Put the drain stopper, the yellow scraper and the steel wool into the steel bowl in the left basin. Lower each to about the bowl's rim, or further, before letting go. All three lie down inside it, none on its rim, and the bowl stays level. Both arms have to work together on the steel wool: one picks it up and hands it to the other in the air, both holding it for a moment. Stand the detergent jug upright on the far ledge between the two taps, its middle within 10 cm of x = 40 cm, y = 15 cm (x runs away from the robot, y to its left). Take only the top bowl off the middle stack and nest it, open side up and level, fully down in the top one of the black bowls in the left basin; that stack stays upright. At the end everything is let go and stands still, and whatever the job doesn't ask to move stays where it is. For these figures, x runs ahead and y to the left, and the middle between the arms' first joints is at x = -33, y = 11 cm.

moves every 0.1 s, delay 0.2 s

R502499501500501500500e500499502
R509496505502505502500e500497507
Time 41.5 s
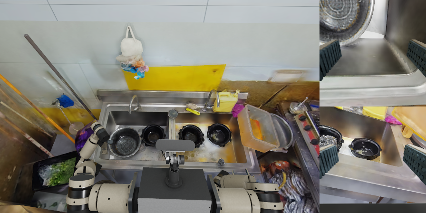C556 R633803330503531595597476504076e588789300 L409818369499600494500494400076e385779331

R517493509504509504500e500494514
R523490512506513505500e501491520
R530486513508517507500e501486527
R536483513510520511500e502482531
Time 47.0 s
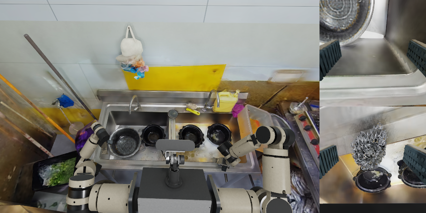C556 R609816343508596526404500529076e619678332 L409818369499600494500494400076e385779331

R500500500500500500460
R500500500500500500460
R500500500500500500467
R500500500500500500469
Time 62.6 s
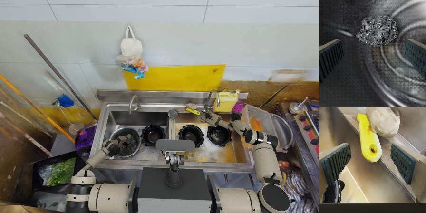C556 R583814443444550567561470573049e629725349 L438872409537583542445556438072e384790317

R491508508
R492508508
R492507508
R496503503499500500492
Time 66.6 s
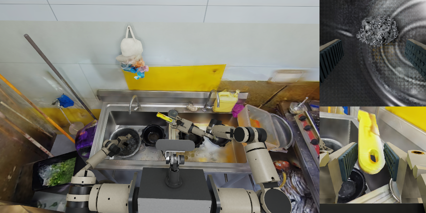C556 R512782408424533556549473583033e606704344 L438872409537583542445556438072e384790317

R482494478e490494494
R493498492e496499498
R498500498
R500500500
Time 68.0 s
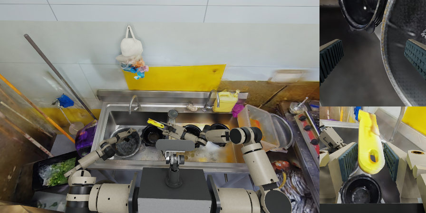C556 R503779398422533553546473585033e600700341 L452840413558560555447579470072e370782316

L516471483505506495500e488488498
L505490493501502498500e495495499
hold
hold
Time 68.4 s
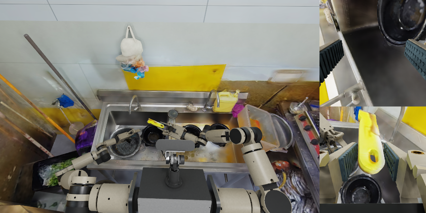C556 R503779398422533553546473585033e600700341 L462822404572546553453588487072e362775315

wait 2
L515472499503503494500e499496504
L544409493510508482500e497488510
L557368480513511474500e496484514
L541395476509510479500e497487510
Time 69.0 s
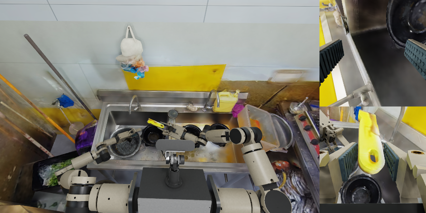C556 R503779398422533553546473585033e600700341 L471802402580532551466594495072e361773317

L514459489504505492500e499494505
L502494498
hold
hold
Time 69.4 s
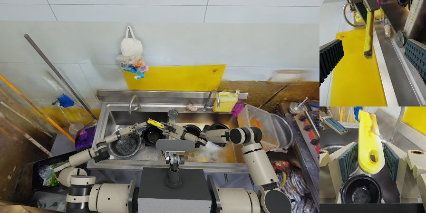C556 R503779398422533553546473585033e600700341 L481776396589512545484598505072e360770320

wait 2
L506502505e508507503
L522504515e525517512
L535503519e536521520
L531500513e530515516
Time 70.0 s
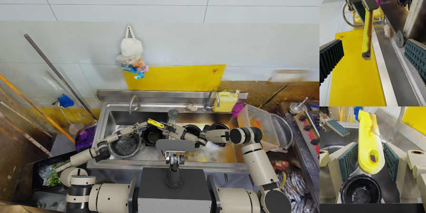C556 R503779398422533553546473585033e600700341 L484777398589513545483598505072e363772321

L514499505e513506507
L503500501
hold
hold
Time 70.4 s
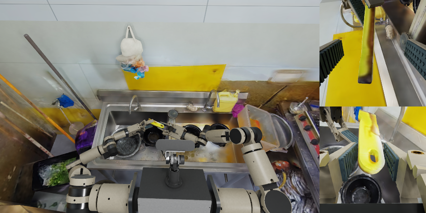C556 R503779398422533553546473585033e600700341 L494778402589512545483598505072e373777326

hold
L500500500500500500460
L500500500500500500460
L500500500500500500460
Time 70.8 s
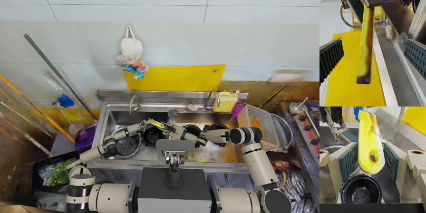C556 R503779398422533553546473585033e600700341 L494778402589512545483598505064e373777326

L500500500500500500460
L500500500500500500470
L500500500500500500484
L500500500500500500489
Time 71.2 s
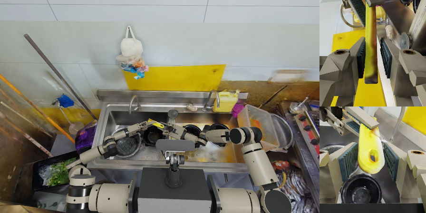C556 R503779397422533553546473585033e600700341 L494778402589512545484599505015e373777326

L500500500500500500489
L500500500500500500489
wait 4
R500500500501500500518
R500500500501500500518
R500500500500500500516
hold
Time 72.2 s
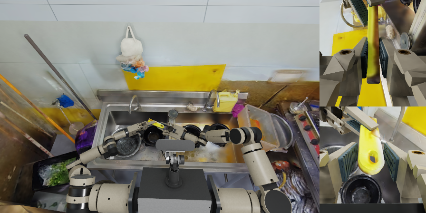C556 R503779398422532553546473584046e600700341 L494778402589512545484599505012e373777326

hold
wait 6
L478542508493496509490e492498495
L417630518479487530490e473487486
L433597512484490523490e478489489
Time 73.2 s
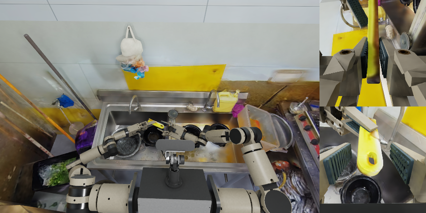C556 R503779398422532553546473584049e600700341 L492782403588516545481598503012e372776325

L406597501483487525490e477485488
L423576499486490520490e482488491
L440548495491493514490e487490493
L461530497494495509490e492493496
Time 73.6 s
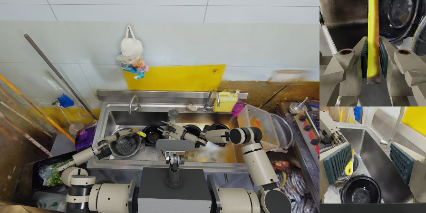C556 R503779398422532553546473584049e600700341 L456827408564559549447580472012e363772321

L492506498
hold
hold
hold
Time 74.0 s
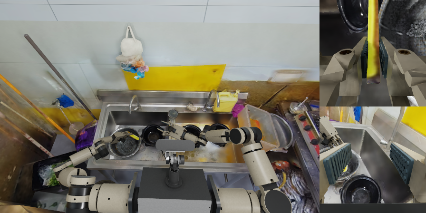C556 R503779398422532553546473584049e600700341 L444837407555568548441572465012e361770320

L489518498496496502490e503504499
L465556490485488508490e510513499
L450579478477482512490e516519499
L461560478482486510490e513515499
L485523490493495504490e505506499
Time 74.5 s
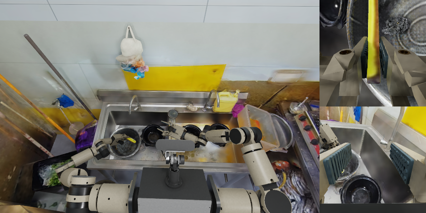C556 R503779398422532553546473584049e600700341 L433854404542580543440560446012e362773319

L498503499
hold
hold
hold
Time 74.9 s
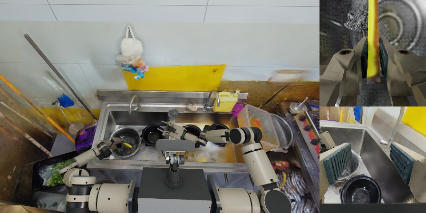C556 R503779398422532553546473584049e600700341 L426864400533587537442550435012e365776319

L500500500500500500539
L500500500500500500539
L500500500500500500533
L500500500500500500514
hold
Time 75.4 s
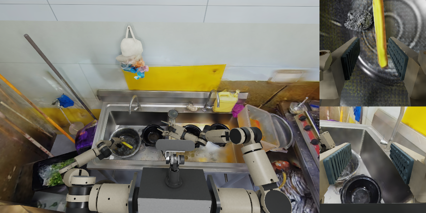C556 R503779398422532553546473584049e600700341 L426864400533587537442550435048e365776319

hold
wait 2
L498494498
L496489495
L495489494
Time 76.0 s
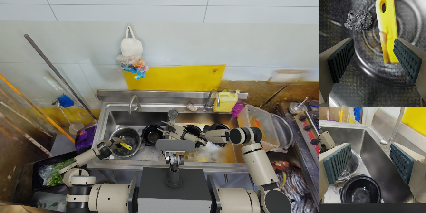C556 R503779398422532553546473584049e600700341 L426864400533587537442550436050e365776319

L496489495
L496488495e494499492
L495488495e494499492
L496491496
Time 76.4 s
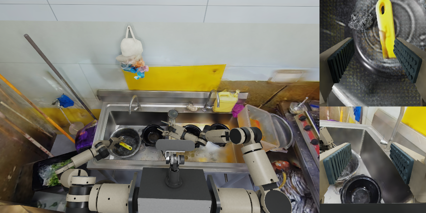C556 R503779398422532553546473584049e600700341 L424858397533587537442550436050e361773317

L498496498
hold
hold
hold
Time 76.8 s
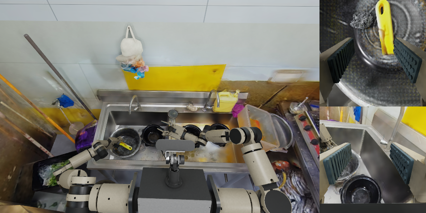C556 R503779398422532553546473584049e600701341 L423856396533587537442550436050e360773316

R505504507502501499500e500503501
R519516525507503495500e501512504
R536530544514505491500e502524508
R551539557520506487500e503535510
R561544559524505483500e504542509
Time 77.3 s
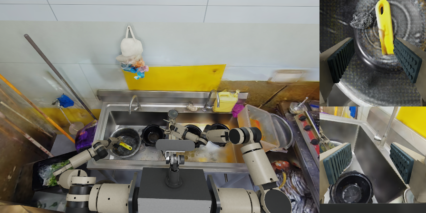C556 R509783405425532559547463580049e600705342 L423856396533587537442550436050e360773316

R563544554527503479500e505548507
R559541544530500477500e506552504
R548536529530496477500e506554500
R533532514528493478500e507551497
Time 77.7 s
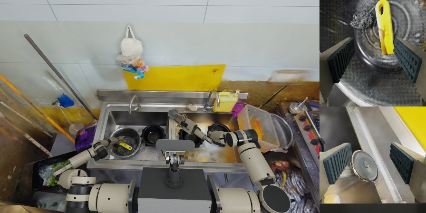C556 R536801430438525574534424555049e602723346 L423856396533587537442550435050e360773316

R518523502525491481500e507545494
R507519492521491485500e506537493
R500514489516492490500e505529493
R499509492509495494500e504517495
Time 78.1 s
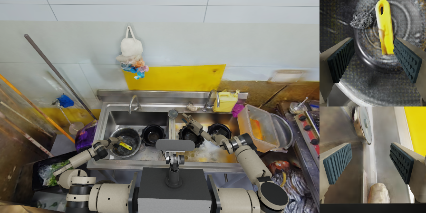C556 R549812434436514575502402519049e605743344 L423856396533587537442550435050e360773316

R500504497503498498500e501505499
hold
hold
hold
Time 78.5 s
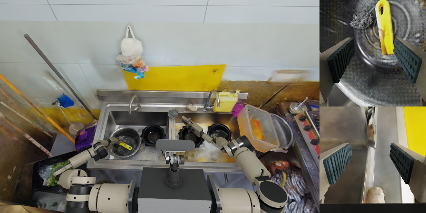C556 R548815432432510572493401507049e606751342 L423856396533587537442550435050e360773316

hold
R495501504
R491501508
R491501508
R491502509
